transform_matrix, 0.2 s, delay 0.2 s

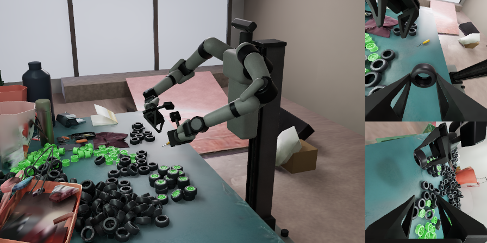R 411 -29 138, 5 87 -49, 57 38 73, 49. L 346 80 112, -15 -82 -55, -99 8 15, 49. Camera 907 1704 827, -32 -88 -34, -94 34 0
right matrix: -0.823 0.567 0.048 0.411 0.314 0.382 0.869 -0.029 0.474 0.730 -0.493 0.138; gripper: 0.049
left matrix: 0.077 -0.986 -0.146 0.346 -0.568 0.077 -0.820 0.080 0.820 0.146 -0.554 0.112; gripper: 0.049

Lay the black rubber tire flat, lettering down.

right matrix: -0.790 0.611 0.049 0.454 0.478 0.565 0.672 -0.044 0.383 0.555 -0.738 0.131
left matrix: -0.081 -0.985 -0.155 0.350 -0.763 0.161 -0.625 0.083 0.641 0.068 -0.765 0.096; gripper: 0.043
